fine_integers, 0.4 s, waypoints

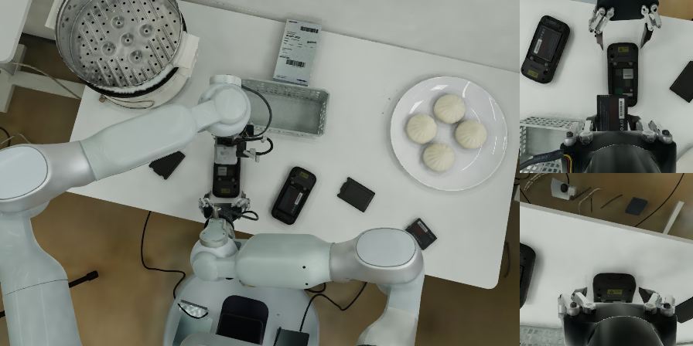R 398 111 27, 51 9 -86, -19 98 0, 84. L 525 107 134, 3 -1 -100, -17 99 -1, 49. Camera 317 -4 1233, 12 3 -99, 22 -98 -1
39804,11085,2741,-2455,25918,634,8415,52525,10747,13378,-2631,31028,-139,4867

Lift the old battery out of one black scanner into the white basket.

40147,8677,7032,-1512,26881,820,8508,60280,9112,13593,-2545,30481,83,3774
